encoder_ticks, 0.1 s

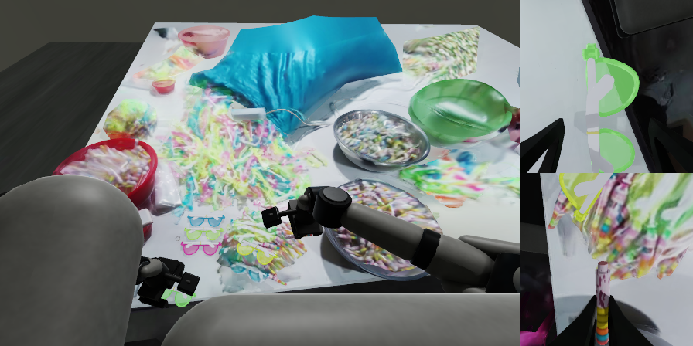R joints -16 31 -53 -109 -51 44 -77, 434 -50 137, -1 10 -100, 99 14 0, 9. L joints -4 64 -42 -95 -32 -2 -46, 323 297 22, -6 -15 -99, -96 27 1, 69. Torso joints 600. Base. Camera 61 58 757, 70 0 -71, 0 -100 0
1862,2402,1447,812,1467,2553,1174,9,1999,2779,1566,968,1685,2028,1520,69,600,0,0,2048

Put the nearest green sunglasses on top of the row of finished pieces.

1869,2330,1438,846,1438,2662,1169,3,2004,2762,1572,988,1674,2021,1521,70,600,0,0,2048
